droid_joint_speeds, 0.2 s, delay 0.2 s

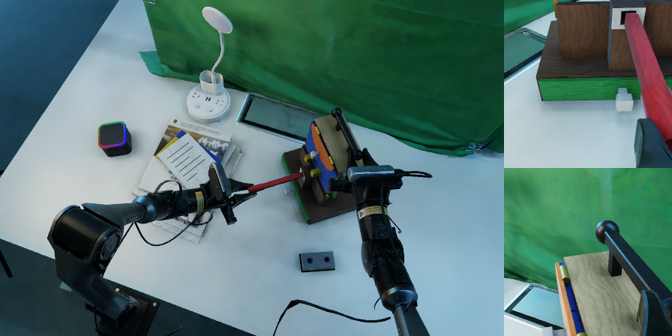R joints 24 90 -59 1 -18 0, 456 -101 284, 91 38 -16, 39 -92 -2, 24. L joints -10 99 -36 58 -49 -23, 362 111 114, 59 -73 -35, -78 -62 -3, 17. Camera 31 -19 1020, 39 15 -91, 35 -94 0

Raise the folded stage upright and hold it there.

[0.00, 0.00, 0.00, 0.00, 0.00, 0.00, 0.83, 0.00, 0.02, -0.01, -0.02, -0.01, 0.02, 1.00]
